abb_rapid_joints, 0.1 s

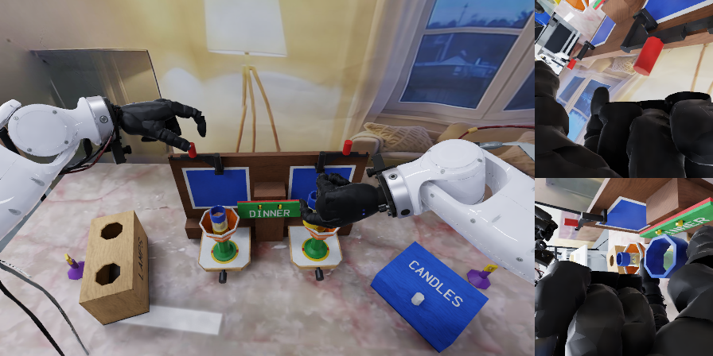R joints -42 -36 38 -97 -136 -18 -63, 471 -94 285, 63 25 -73, 29 -95 -8, 32, tips -18 -127 181, -14 -172 183, -18 -134 104, -4 -136 98, 14 -135 95. L joints 43 -43 -59 -81 -4 -20 -41, 539 151 377, -34 -90 -27, 94 -32 -11, 39, tips 4 128 197, 6 179 186, 1 131 108, 14 131 99, 30 132 94. Camera 84 -9 723, 71 2 -70, 3 -100 0
T_ROB_R: MoveAbsJ [-41.7,-35.9,38.3,-96.6,-135.7,-18.0,-63.4], vmax, fine, tool0;
T_ROB_R: g_MoveTo 31.7;
T_ROB_R: Set_thumb [-17.7,-127.3,180.8];
T_ROB_R: Set_index [-14.3,-172.3,183.1];
T_ROB_R: Set_middle [-17.9,-134.0,104.1];
T_ROB_R: Set_ring [-4.0,-136.0,97.9];
T_ROB_R: Set_little [13.6,-134.6,95.2];
T_ROB_L: MoveAbsJ [43.3,-43.0,-59.2,-80.5,-4.1,-20.4,-40.6], vmax, fine, tool0;
T_ROB_L: g_MoveTo 38.6;
T_ROB_L: Set_thumb [3.7,127.8,197.3];
T_ROB_L: Set_index [5.6,179.2,185.8];
T_ROB_L: Set_middle [0.8,130.6,108.2];
T_ROB_L: Set_ring [13.9,130.9,98.7];
T_ROB_L: Set_little [30.2,131.5,93.9];

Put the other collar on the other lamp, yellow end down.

T_ROB_R: MoveAbsJ [-39.9,-37.1,37.3,-92.9,-138.4,-15.6,-66.6], vmax, fine, tool0;
T_ROB_R: g_MoveTo 0.0;
T_ROB_R: Set_thumb [-18.1,-127.9,180.7];
T_ROB_R: Set_index [-14.4,-172.5,183.2];
T_ROB_L: MoveAbsJ [43.5,-43.7,-59.7,-78.7,-2.4,-22.2,-37.9], vmax, fine, tool0;
T_ROB_L: g_MoveTo 37.7;
